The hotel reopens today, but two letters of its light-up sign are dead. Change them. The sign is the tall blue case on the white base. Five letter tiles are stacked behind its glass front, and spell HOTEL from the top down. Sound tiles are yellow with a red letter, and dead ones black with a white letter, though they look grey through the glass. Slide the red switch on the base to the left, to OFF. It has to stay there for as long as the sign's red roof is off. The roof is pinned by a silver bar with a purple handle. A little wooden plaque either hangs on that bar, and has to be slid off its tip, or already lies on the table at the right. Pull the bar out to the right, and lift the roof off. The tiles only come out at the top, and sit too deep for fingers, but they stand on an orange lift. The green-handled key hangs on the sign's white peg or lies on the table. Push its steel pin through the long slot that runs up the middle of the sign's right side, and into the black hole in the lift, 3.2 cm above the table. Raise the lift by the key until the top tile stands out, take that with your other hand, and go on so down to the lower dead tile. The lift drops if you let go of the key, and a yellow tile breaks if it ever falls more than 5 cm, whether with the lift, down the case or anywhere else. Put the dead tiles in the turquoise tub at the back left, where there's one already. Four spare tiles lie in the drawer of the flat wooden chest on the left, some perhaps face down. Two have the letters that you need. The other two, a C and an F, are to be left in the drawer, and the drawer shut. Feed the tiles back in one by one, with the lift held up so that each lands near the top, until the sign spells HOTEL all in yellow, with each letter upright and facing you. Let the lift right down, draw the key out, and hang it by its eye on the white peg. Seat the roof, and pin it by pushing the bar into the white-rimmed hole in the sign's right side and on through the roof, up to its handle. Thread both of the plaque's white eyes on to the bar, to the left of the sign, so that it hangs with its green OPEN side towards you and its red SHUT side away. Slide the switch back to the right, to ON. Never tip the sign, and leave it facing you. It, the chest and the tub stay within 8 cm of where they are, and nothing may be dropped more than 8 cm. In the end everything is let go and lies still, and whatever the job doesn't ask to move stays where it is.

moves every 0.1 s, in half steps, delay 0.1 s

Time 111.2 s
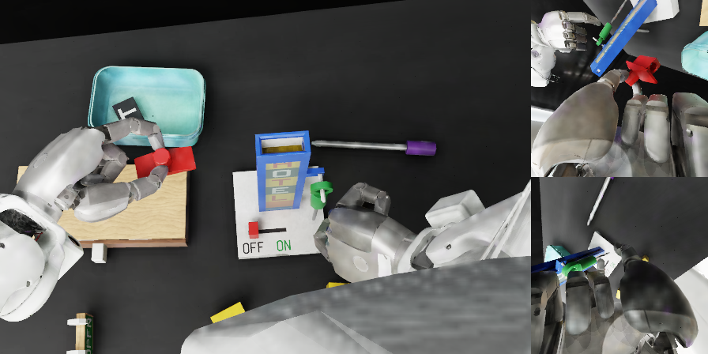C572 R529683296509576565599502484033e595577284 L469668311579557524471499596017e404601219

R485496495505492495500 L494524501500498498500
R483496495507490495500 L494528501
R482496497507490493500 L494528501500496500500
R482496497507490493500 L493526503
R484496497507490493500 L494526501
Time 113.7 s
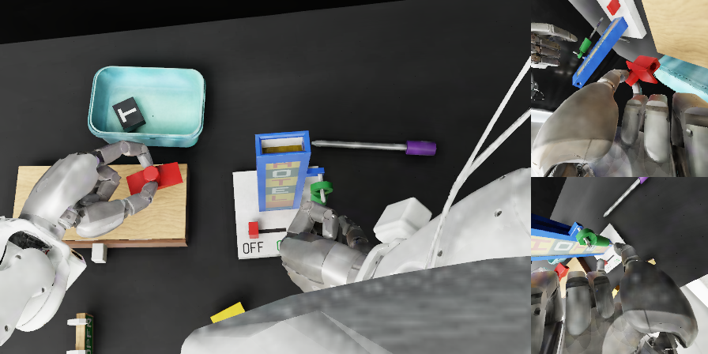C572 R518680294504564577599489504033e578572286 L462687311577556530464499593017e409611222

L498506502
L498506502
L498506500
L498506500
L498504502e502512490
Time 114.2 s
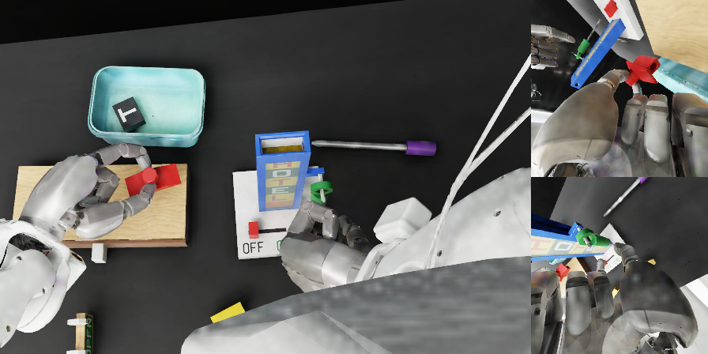C572 R518680294504564577599489504033e578572286 L461688311577556530464499593017e409612222

Le500510490
L498504498
hold
hold
R498504512 L500512498498498500500
R496506522 L500524498498500502500
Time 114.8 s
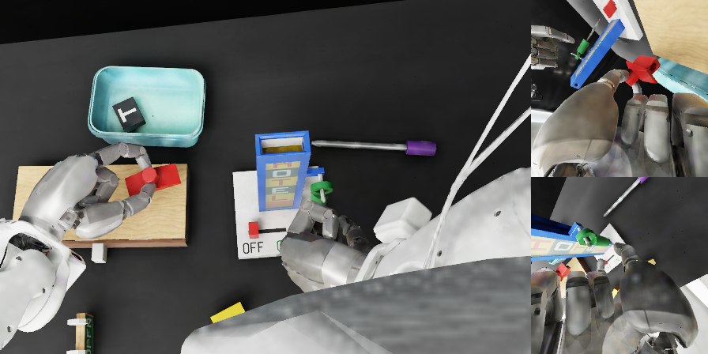C572 R518681296504564577599490504033e578572286 L461690311577557530463500593017e410615222

R496506522 L500530498
R498504514 L500518498
R499504516 L502516498
R498504522 L502520500
R498502524e486492498 L502516500
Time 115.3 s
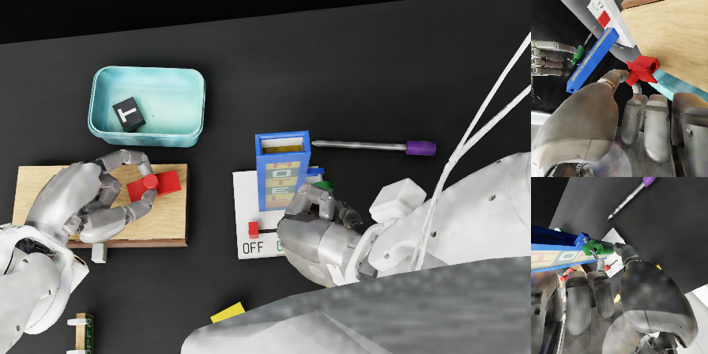C572 R517682301504564577599490504033e577572286 L461695311576557530464500593017e412617223

R498502522e484490497 L502510500
R498500514 L502504500
R499500504500500500487 L502502500498500500509e502508490
R500500500500500500487 L500500502498500500509e500508490
R500500500500500500494 L498502498500500500505
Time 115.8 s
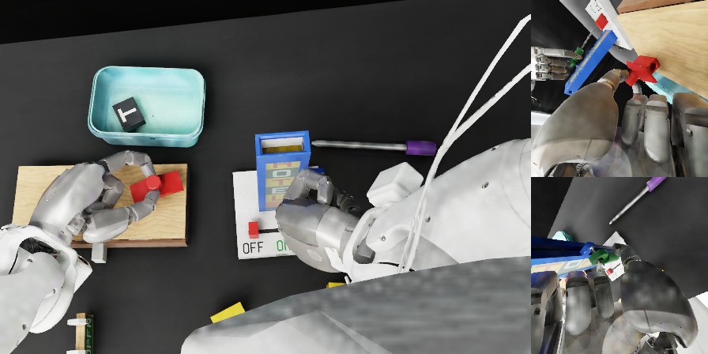C572 R517682304504564577599490504022e576571285 L461697311577557529464501593020e413619223

hold
hold
hold
hold
R500500500500500500489 L500500500500500500512
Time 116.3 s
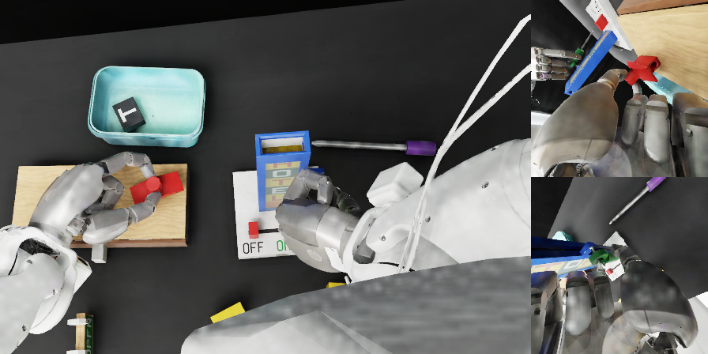C572 R517682304504564577599490504022e576571285 L461697311577557529464500593021e413619222

R500500500500500500489 L500500500500500500512
R500500498500500500495 L500500500500500500506
R500500498500498500495
R500500500500498500495
R498500500500500500505
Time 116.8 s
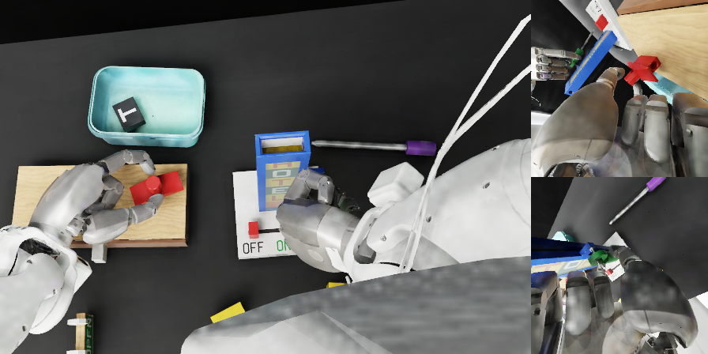C572 R517682304504564577599490504017e576571285 L461697311577557529464500593032e413619222

hold
hold
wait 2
R502496490 L496494499
R501492482 L492486497
R501494484 L492482497
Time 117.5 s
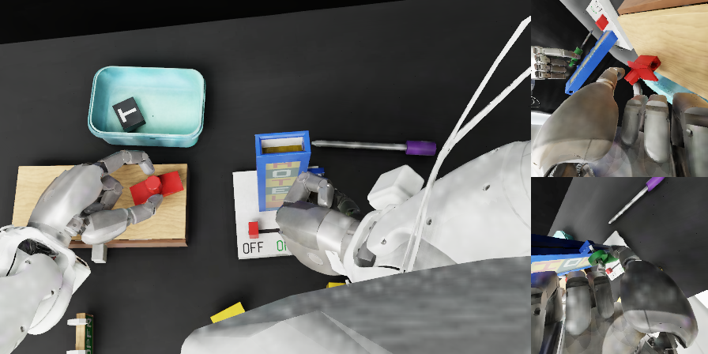C572 R517681302503564577599489504017e576571285 L460695311577557529464500593032e412619221

R502496488 L492484499
R502498488 L492486499
R502498490 L494488497
R503498492 L496490499
R503498494 L496492499
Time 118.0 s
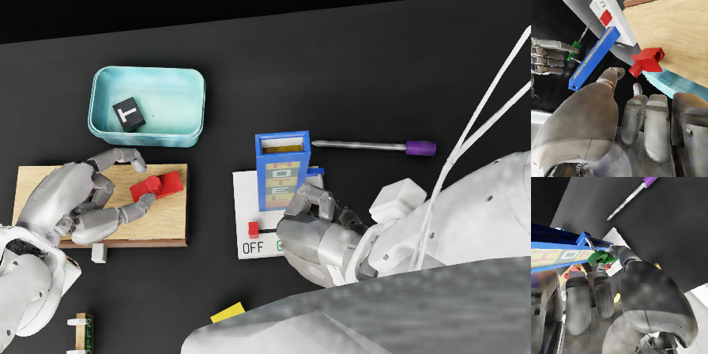C572 R517680299503564577599490504017e576570285 L459692310577557529464500593032e410616220

R501498494 L496494499
R501498492 L496494499
R501496494 L498492500
R501496494 L498492500e496502487
R501496496 L496492499e496504485
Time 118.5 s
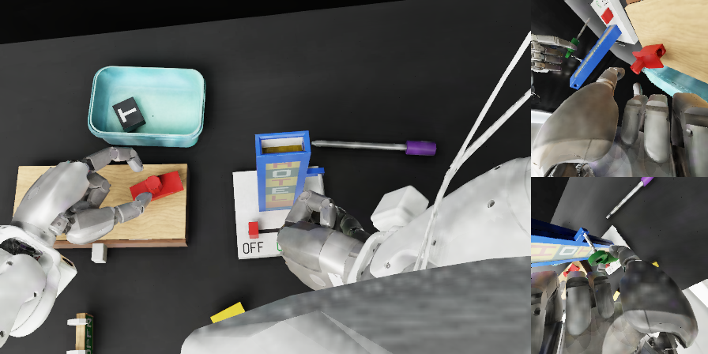C572 R517680297503564577599489504017e576570285 L458690311577557530464500593032e409615219

R503496496 L497496495
R503496496 L498494498
R501496496 L498494500
R501496496 L496494499
R503496496 L496494499
